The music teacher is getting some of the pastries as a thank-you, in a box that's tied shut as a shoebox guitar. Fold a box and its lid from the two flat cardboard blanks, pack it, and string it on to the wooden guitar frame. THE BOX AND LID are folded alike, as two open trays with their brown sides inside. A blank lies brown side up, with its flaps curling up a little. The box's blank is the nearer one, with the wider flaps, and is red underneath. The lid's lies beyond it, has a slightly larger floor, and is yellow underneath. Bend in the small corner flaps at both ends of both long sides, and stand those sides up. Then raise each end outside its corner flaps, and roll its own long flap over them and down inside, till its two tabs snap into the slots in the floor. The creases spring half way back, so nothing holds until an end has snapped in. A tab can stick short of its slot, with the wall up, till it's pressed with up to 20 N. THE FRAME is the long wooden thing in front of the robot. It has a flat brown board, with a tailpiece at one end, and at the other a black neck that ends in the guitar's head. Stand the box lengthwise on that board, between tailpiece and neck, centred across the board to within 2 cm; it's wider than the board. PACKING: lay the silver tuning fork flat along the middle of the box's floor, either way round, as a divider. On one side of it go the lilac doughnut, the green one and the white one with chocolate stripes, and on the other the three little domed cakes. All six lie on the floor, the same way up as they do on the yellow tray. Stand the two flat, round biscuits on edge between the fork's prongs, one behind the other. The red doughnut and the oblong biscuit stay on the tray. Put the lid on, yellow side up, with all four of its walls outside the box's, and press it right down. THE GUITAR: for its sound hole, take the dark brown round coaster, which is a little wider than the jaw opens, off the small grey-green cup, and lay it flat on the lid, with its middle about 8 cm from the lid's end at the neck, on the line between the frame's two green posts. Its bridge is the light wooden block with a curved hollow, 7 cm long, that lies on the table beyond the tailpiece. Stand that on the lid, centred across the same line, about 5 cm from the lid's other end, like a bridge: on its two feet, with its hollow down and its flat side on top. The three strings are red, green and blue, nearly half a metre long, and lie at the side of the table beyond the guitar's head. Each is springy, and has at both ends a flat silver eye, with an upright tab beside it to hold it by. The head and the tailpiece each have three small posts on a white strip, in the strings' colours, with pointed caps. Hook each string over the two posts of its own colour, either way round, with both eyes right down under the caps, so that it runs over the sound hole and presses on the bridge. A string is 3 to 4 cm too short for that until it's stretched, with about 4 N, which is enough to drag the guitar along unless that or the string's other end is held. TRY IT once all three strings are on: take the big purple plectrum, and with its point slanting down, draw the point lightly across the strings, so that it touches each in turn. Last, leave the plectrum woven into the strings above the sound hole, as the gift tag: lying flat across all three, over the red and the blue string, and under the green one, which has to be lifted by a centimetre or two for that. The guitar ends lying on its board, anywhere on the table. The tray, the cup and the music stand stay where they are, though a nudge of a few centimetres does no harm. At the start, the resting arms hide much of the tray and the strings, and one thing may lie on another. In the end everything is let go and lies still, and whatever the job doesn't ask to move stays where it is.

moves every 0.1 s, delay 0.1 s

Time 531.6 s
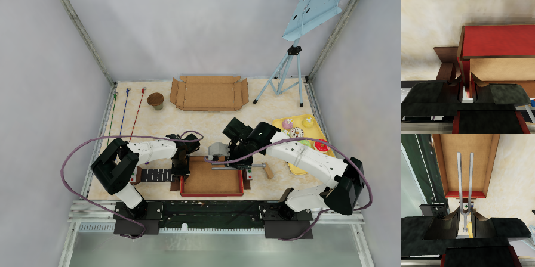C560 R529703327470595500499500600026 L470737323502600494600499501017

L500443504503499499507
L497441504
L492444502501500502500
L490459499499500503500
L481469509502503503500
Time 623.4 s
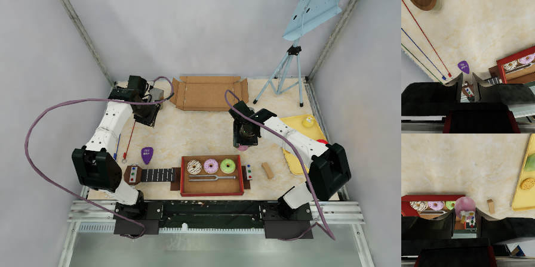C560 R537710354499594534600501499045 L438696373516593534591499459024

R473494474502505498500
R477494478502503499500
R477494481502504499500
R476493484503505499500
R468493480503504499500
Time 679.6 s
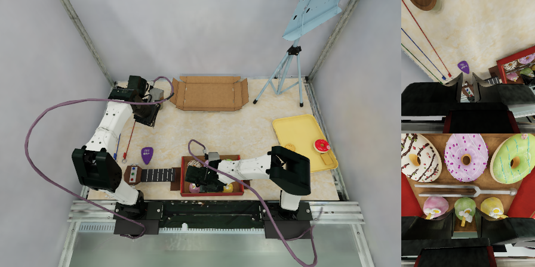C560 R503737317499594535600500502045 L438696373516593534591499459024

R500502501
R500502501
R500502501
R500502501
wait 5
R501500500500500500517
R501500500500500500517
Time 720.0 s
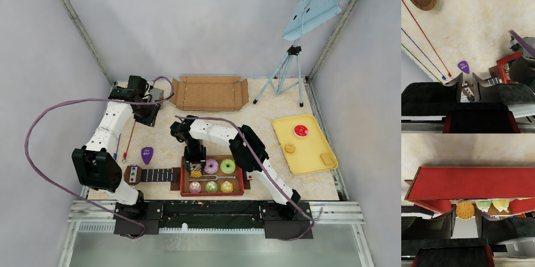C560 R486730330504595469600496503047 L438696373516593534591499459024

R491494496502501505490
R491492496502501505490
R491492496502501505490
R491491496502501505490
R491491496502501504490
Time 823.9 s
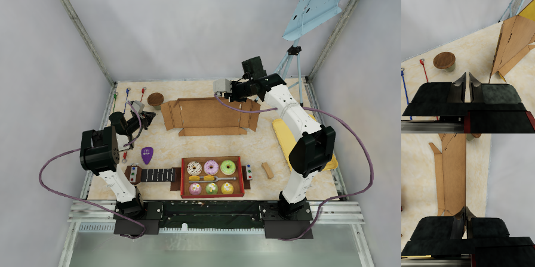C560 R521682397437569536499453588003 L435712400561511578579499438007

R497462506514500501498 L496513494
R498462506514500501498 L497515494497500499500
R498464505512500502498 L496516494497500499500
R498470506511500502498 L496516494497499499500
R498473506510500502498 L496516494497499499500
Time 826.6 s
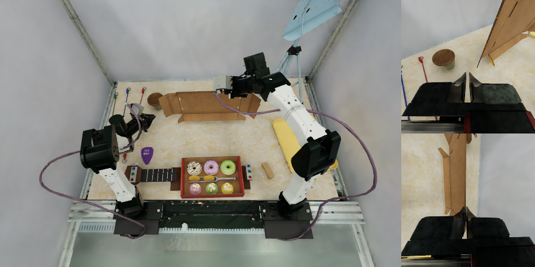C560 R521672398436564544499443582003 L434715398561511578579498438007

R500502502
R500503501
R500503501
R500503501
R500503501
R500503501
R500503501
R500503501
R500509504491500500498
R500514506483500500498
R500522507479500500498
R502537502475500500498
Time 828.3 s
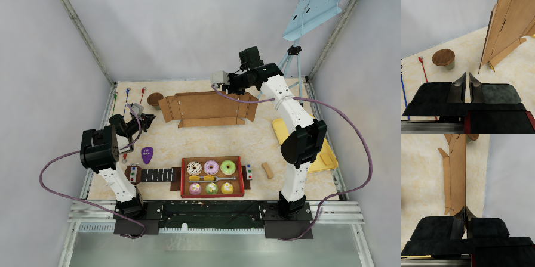C560 R519679403437570533497455589003 L434715398561511578579498438007

R504522497498501500498
R506520495500502500498
R507521495501502499498
R507522494502502498498
R506520494503502498498
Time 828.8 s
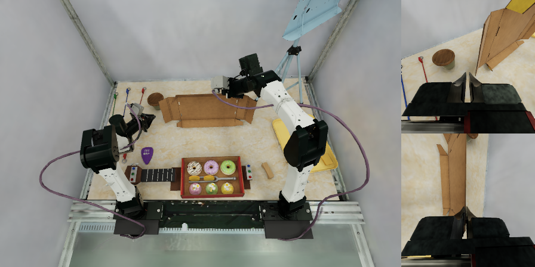C560 R519684404436567537498451587003 L434715398561511578579498438007

R506522494504501497498
R505523494504501497498
R505522494506501497498
R505522494508501497498
R505521494513501497498
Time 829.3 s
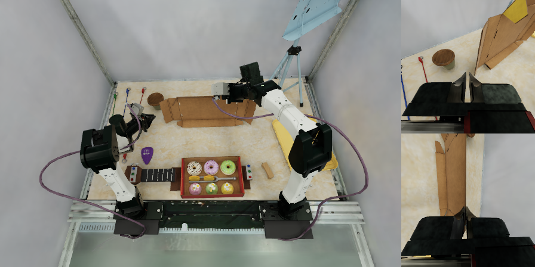C560 R519687403436563544499442581003 L434715398561511578579498438007

R505519494516501497498
R505518495519501497498
R505516497521501497498
R505516499522501497498
R505516499522501497498
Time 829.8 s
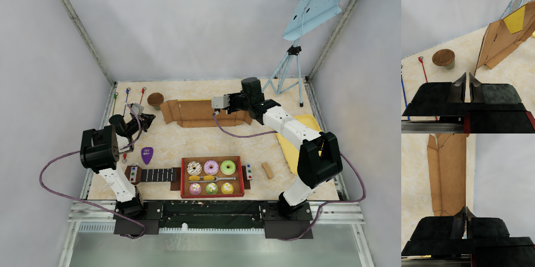C560 R519690400435551557499425566003 L434715398561511578579498438007

R505515499522502497498
R505515499521502497498
R505514498520502497498
R505514498519501497498
R505514497519501497498
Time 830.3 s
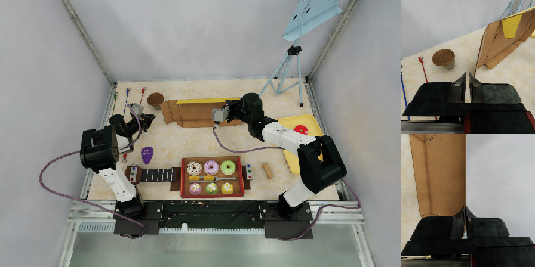C560 R519692400435533568499409542003 L434715398561511578579498438007

R505514498519502497498
R506515499518502497498
R506516500518503497498
R506516499518503498498
R506515498518503498498
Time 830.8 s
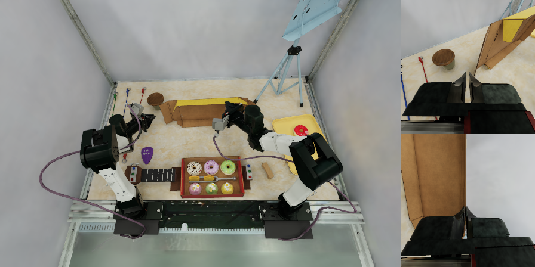C560 R519693399434516573498402520003 L434715398561511578579498438007

R506514498512503498498
R506512498507502497498
R506511497503502497498
R506513497500502497498
R506518497498502497498
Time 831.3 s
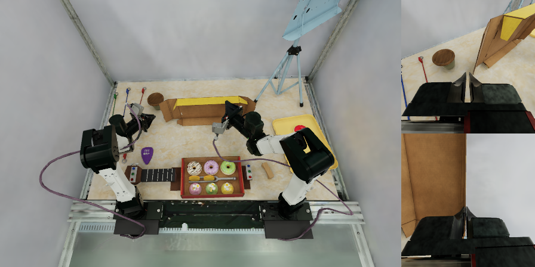C560 R519692399434504575499400505003 L434715398561511578579498438007

R506520497496502497498
R506521497496502497498
R506521497496502497498
R506521497496502497498
R506521497496502497498
R506521497496502497498
R506521497496502497498
R506521498496502497498
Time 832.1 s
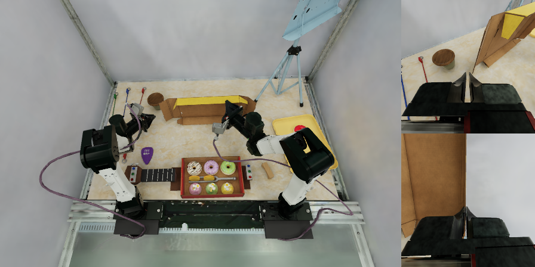C560 R519692398434503575499400503003 L434715398561511578579498438007

R505520499495502497498
R504519500495502497498
R504518500495502497498
R504517500495502497498
R503517500495502497498
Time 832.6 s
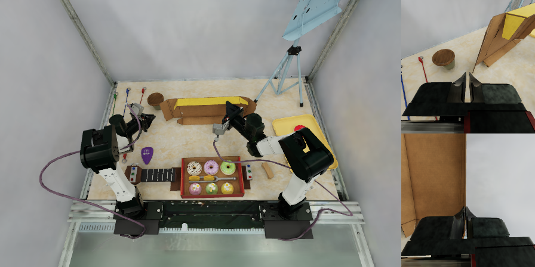C560 R519692398435502576499400502003 L434715398561511578579498438007

R503517500495502497498
R503517500495502497498
R503517500495501497498
R503517500495501497498
R503517501495501497498
R503517500495501497498
R503517500495501497498
R503516504495501497498
R503516508495501497498
R503516511495501497498
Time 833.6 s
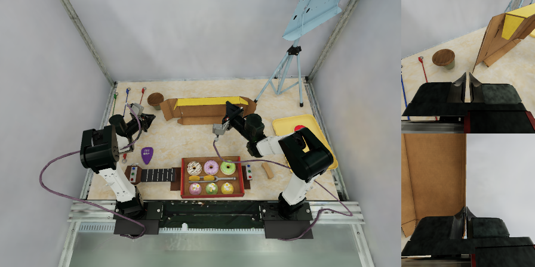C560 R519692398435502576499400502003 L434715398561511578579498438007

R503514513495501497498
R502511513495501497498
R502508513496501498498
R502507514496500498498
R502507514496500498498
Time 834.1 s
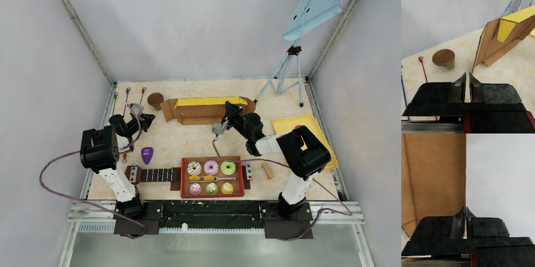C560 R519694400435504576498400504003 L434715398561511578579498438007

R502507512496500498498
R502507509497500498498
R502507507497500498498
R502506507497500498498
R502506507497500498498
R502506507497500498498
R502506507497500498498
R502506507497500498498
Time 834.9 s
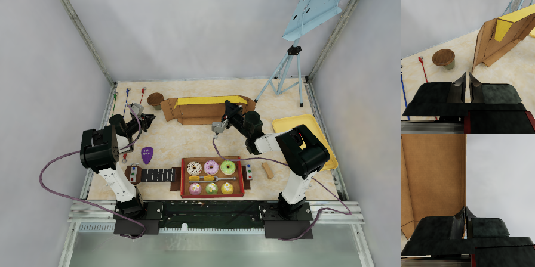C560 R519695401435505576498400504003 L434715398561511578579498438007

R502506506497500498498
R502507503497500498498
R502507501
R502507500
R501507500
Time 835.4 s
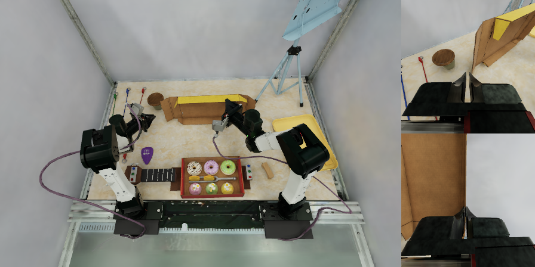C560 R519694403435506576498400505003 L434715398561511578579498438007

R501507500
R501506500
R501506500
R501506500
R501507500
R501506500
R501506500
R501507501 L504504515499499500500
R501507502 L507508529498499499500
R501508502 L509511542
R501508502 L508505536
R501508503 L514502529
R501509503 L518500525499499499500
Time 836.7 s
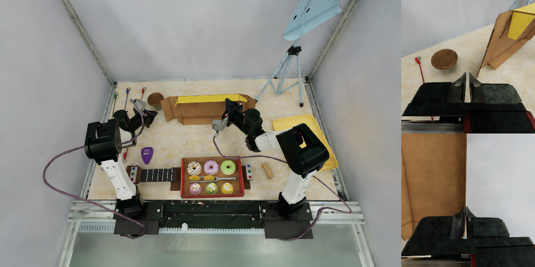C560 R519695404435506576497400505003 L435720407561513578579495439007

R501509503 L524497520500501499500
R501508501 L527496514500502499500
R501508500 L525496503
R500508499 L522495499500501499500
R500508499 L519494492
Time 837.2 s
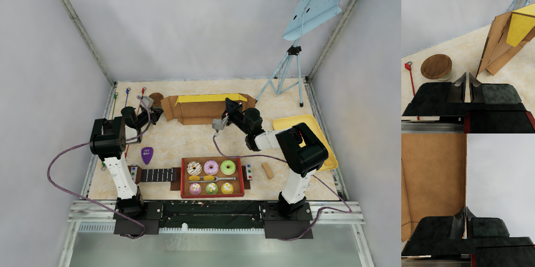C560 R519695405435506576497400505003 L443721411563514576577494437007

R500508499 L517494486
R500508499 L516491481
R500508499 L517483482505500500500
R500508499 L514477497507500500500
R500507499 L510476511508500500500
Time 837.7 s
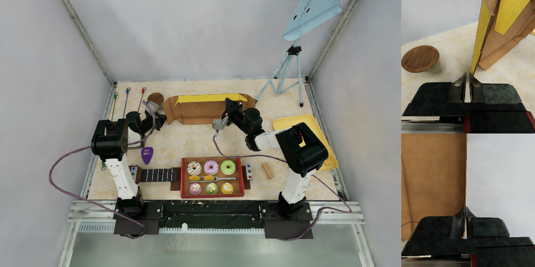C560 R519695405435506576497400505003 L448725404563518575577490437007

R500507499 L509477520507501500500
R500507499 L511478524507502500500
R500507499 L516483515505504499500
R500507499 L521491501502506499500
R500507499 L524497490500506499513
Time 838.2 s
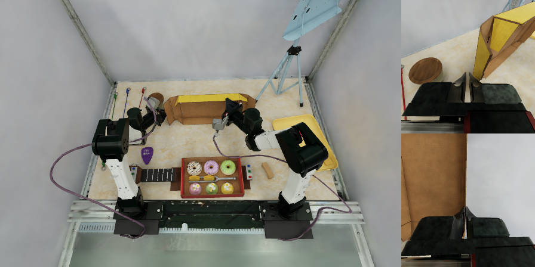C560 R519695405435506576497400505003 L450720408564513575576495436007

R500507499 L527497486500506499513
R500507499 L530496487500505499519
R500506499 L532493491502503499511
R500506499 L519488493503503499520
R500506499 L508487492504503499514
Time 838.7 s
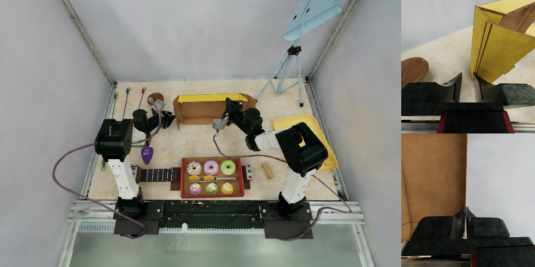C560 R520695405436506576497400505003 L457722405567516572574493433031

R500506499 L498487492503503499510
R500506499 L498484492504504499500
R500506499 L499481493505504499500
R500505499 L500480492506505499500
R500505499 L502480492506505499500
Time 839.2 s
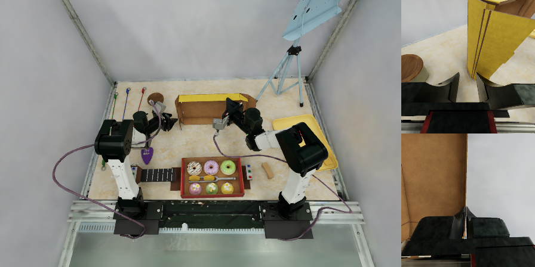C560 R520695405436506576497400505003 L457724402569517570572491431042

R500505499 L503481492506506499506
R500505499 L504480492506506499506
R500505499 L504479492507505499505
R499505498 L504479494507504500500
R499505498 L504480497507504500500
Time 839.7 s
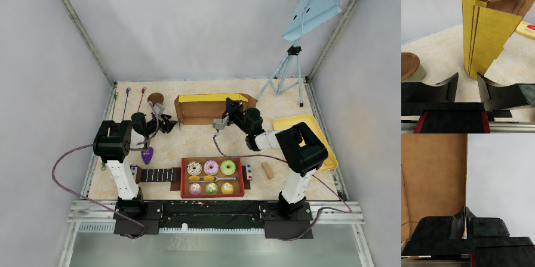C560 R520695405436506576497400505003 L457724399572517567569489429048

R500505499 L503480500507503500500
R500505499 L503481501507503500500
R500505499 L503481501507502500500
R500505499 L503481501507502500500
R499505498 L503481501507502500500
R500504499 L503481501507502500500
R500504499 L503481501507502500500
R500504499 L503481501507502500500
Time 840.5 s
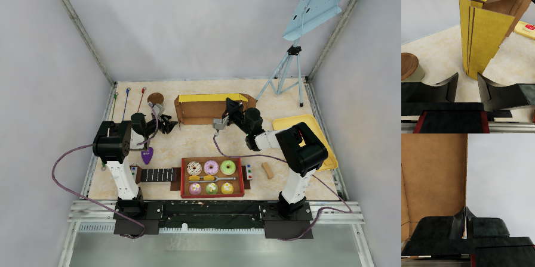C560 R520695405436506576497400505003 L457723398573516567568489428048

R500503499 L502482501506502500500
R500503499 L502487501505501500500
R500503499 L501494500
R500503499
R500503499
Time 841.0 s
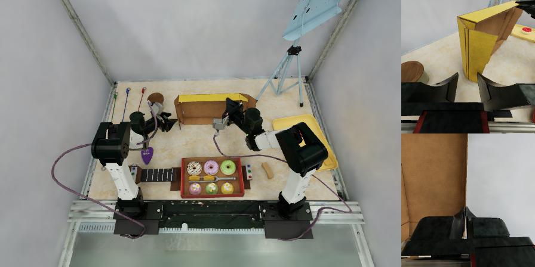C560 R520695405436506576497400505003 L458718398574512566567493426048

R499503499
R500503499 L501502500
R500503499 L500502500
R500503499 L500502500
R500503499 L501502500
R500503499
R500503499 L500502500
R500503499 L500502500
R500505499 L507501503500505501500
R500506499 L513500506501511501500
R500506499 L519500508501511501500
R500506499 L521502509500509501500
R500506499 L519511506497505501500
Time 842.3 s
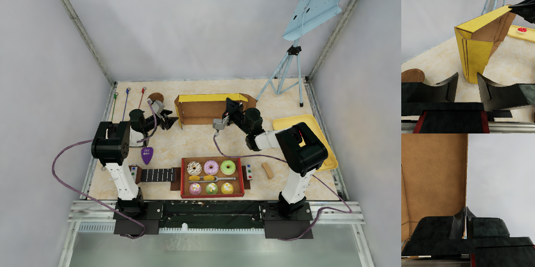C560 R520695405436506576497400505003 L460715400578509562563497422048

R500506499 L518515504495500501500
R500505499 L516515505495497500500
R500505498 L514514507495493500500
R500505498 L509513508495492500500
R500505498 L506513509495487500494
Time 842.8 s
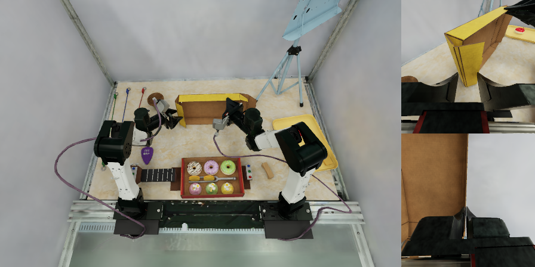C560 R520695405436506577497400505003 L465715400579509561561498421048

R500505498 L506513508495483500494
R500505498 L505513507495482500495
R499505498 L503512505495486500500
R499505499 L501509504495490499500
R500505499 L499508503496494499500
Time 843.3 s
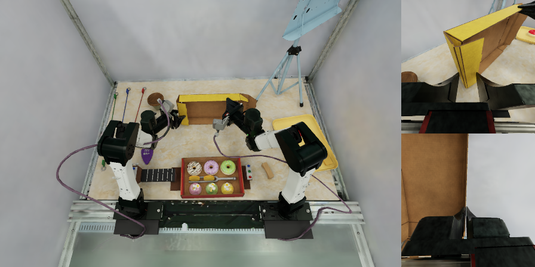C560 R521695405436505577497400504003 L468716402570511571572498430043

R499505499 L499507502496495499500
R499505499 L499507502497496500500
R499504499 L500506501497497500500
R499505499 L500506501497497500500
R499505499 L500506501497497500500
R499505499 L500506501497497500500
R499505499 L500506501497497500500
R499505499 L500506501497497500500
R499505499 L500506501497497500500
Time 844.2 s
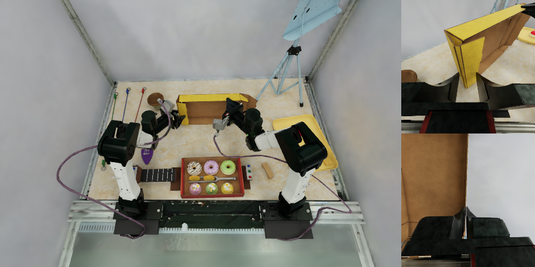C560 R521696405436505577497400504003 L468717403568511572573497432043

R499504499 L500506500497498500500
R499504499 L500506500
R499504499 L500505499
R499504499 L500505499
R499504499 L500505499
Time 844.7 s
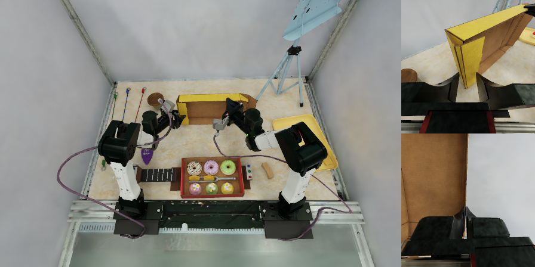C560 R521696405436505577497400504003 L468717403567512574574497433043

R499504499 L500505499
R499504499 L500505499
R499504499 L500505499
R500504499 L500504500
R499504499 L500503500
R499504499 L500503499
R500504499 L500503500
R500504499 L500503500
R499504499 L500503500
R500504499 L500503500
R500504499 L500503500
R500504499 L500503500
R500504499 L500503500
R500504499 L500503500
R500504500 L503503499
R500504499 L507503499
R500504500 L507503499
R500504500 L505502499
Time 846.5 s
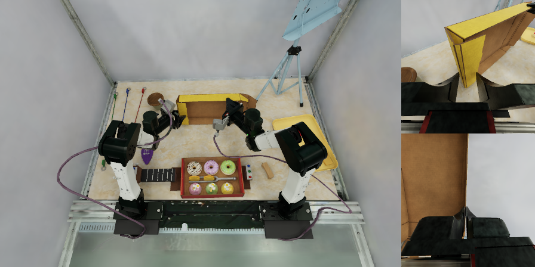C560 R521696405436505577497400504003 L468718403565513575575496434043

R500504500 L505502500500496500500
R500504499 L504502502500490500500
R500504500 L504502503500485500500
R500504500 L503500503500482499500
R500504500 L501498504500481499500
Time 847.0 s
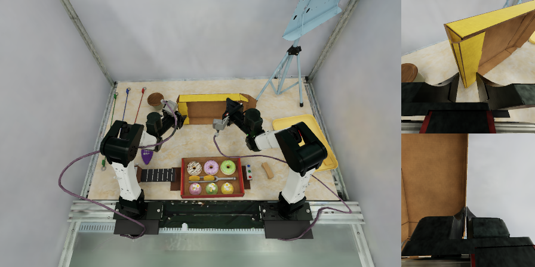C560 R521696405436505577497400504003 L469719404557514581582497443043

R500503500 L500497505500480499500
R500503500 L499496505501479499495
R500503500 L498496506501479499495
R500504500 L497496507501478499493
R499503500 L497495509501479498495
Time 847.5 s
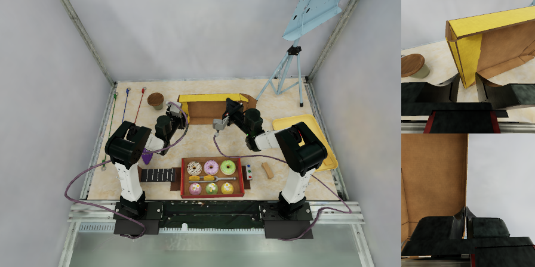C560 R521696405436505577497400504003 L469720405535515592593499465039

R500503499 L497495511501478498493
R500503500 L497495513501478498495
R500504500 L496495515502480499488
R500504500 L495495517502482499489
R499503499 L494495518503484499492
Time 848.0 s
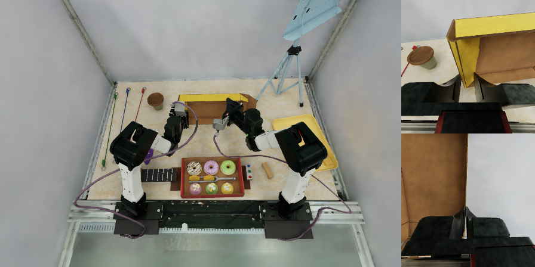C560 R521696405436505577497400504003 L469720406512517598599500488028

R499503499 L496496516503488498500
R499503499 L497496513503491498500
R499503499 L498496511503494498500
R499503499 L499496509502497498500
R499503499 L500496509502498498500
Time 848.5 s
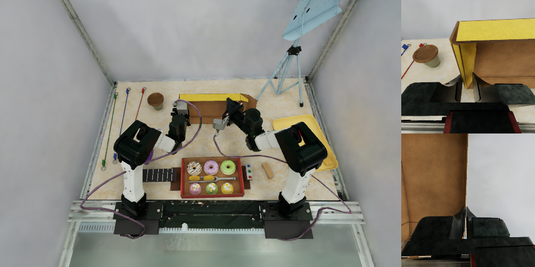C560 R521696405437505577497400504003 L468720408502516599600501498023

R499503499 L500496509502498499500
R499503499 L501496509502498499500
R499503499 L501496509502498499500
R499503499 L501496508502499499500
R499503499 L501496508503499499500
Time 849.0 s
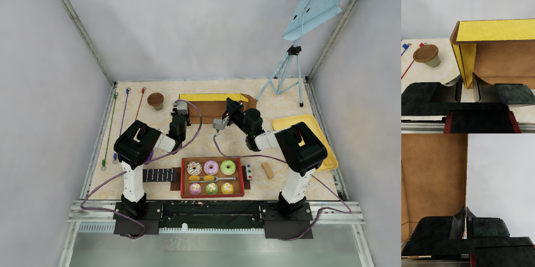C560 R521696405437505577497400504003 L468720408501516599600501498023

R499503499 L501496508503499499500
R499503499 L501496508502499499500
R499503499 L501496508502499499500
R499503499 L501495508503499499500
R499503499 L501496508503499499500
R499503499 L501496508502499499500
R499503499 L501496508502499499500
R499503499 L501496508503499499500
R499503499 L501496508503499499500
R499503499 L501496508502499499500
R499503499 L501496508
R499503499 L501496508503499499500
R499503499 L501496508503499499500
R499503499 L501496508503499499500
R499503499 L497495510503499499500
R499503499 L494494512504499499500
R499503499 L494494512504499499500
R499503499 L494494511504499499500
R499503499 L495493511504499499500
R499503499 L494493510504499500500
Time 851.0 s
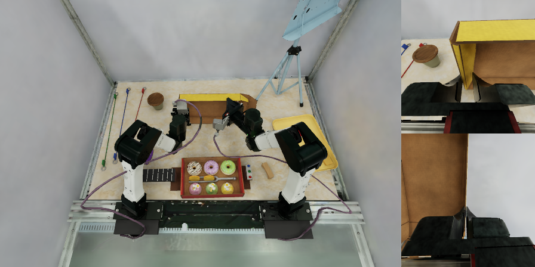C560 R521696405437505577497400504003 L468720409502516599600500498023

R499503499 L494493510504499500500
R499503499 L494493510504499500500
R499503499 L494493510503499500500
R499503499 L494493510503499500488
R499503499 L494493510503499500488
R499503499 L495493509503499500490
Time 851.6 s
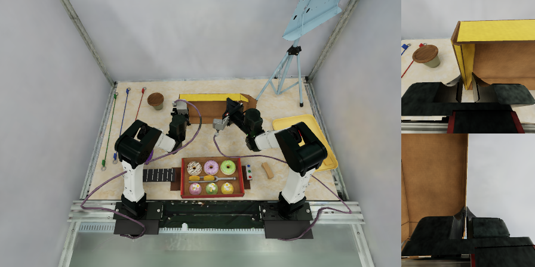C560 R521696405437505577497400504003 L468720409501516599600500499017

R499503499 L498493508503500500500
R499503499 L498493508503500500500
R499503499 L498493508503500500500
R499503499 L498493508503500500487
R499503499 L497493508503499500490
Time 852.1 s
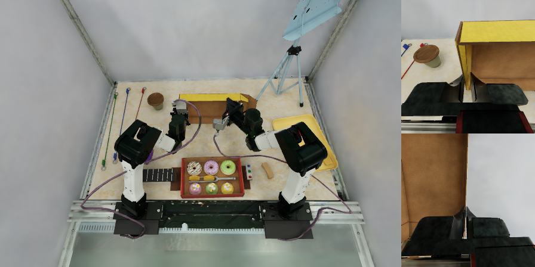C560 R521696405437505577497400504003 L467720409501516599600500499012

R499503499 L498493508503500500491
R499503499 L499493506503500500493
R499503499 L499493505503500500493
R499503499 L499493505503500500493
R499500499 L499494505503500500493
R499497500 L499494505503500500493
R499495500 L499493505503500500493
R500492500 L498493505503500500493
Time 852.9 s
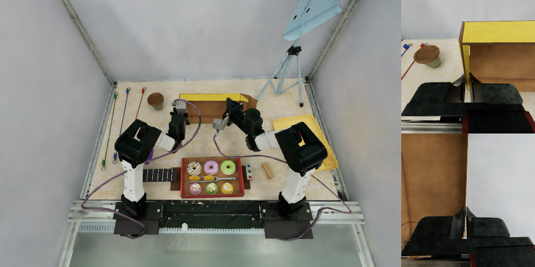C560 R521696405437506577497400505003 L467720410500515599600500500009

R500490500 L498493505
R499488500 L498494505
R499488501 L498494505
R499488502 L498494505
R499488502 L498493505
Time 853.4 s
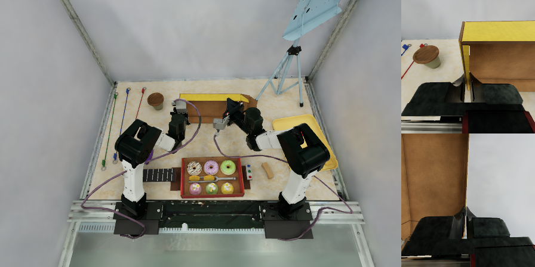C560 R521695405437508577496400507003 L467720410501515599600500499009

R499488502 L498493505
R499488502 L498494505
R499488502 L498494505
R499489502 L498494505
R499489502503499501497 L498494504
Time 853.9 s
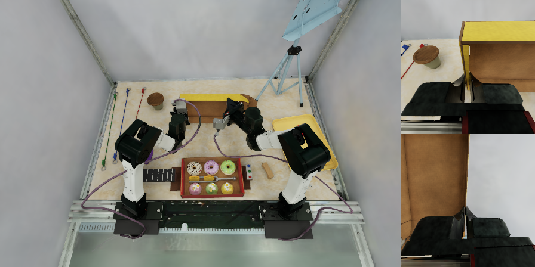C560 R521695405437509577496400508003 L467720410501515599600500499009

R499489501503499502497 L498494504
R499489501503499502497 L498494504
R499489501503499502497 L498494504
R499489501503499502497 L498494504
R499489501503499502497 L498494504
R499489501503499502497 L498494504
R499489501503499502497 L498494503
R498489501503499502497 L498494502
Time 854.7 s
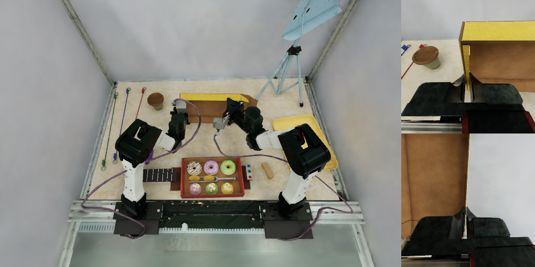C560 R521695405437510577495400509003 L467720411502515599600500498009

R498490501503499502497 L498494502
R498490501503499502497 L498494502
R498490500503499502497 L498494501
R499490500503499502497 L498494501
R498490500503499502497 L498494501
R498490501503499501497 L498494501
R499490501503499501497 L498494501
R499490500503499502497 L498494501
R499490500504500502497 L499494501
R499490500504500501497 L499494501
R499491500503500501514 L499495501
R499492500502500501509 L499495501
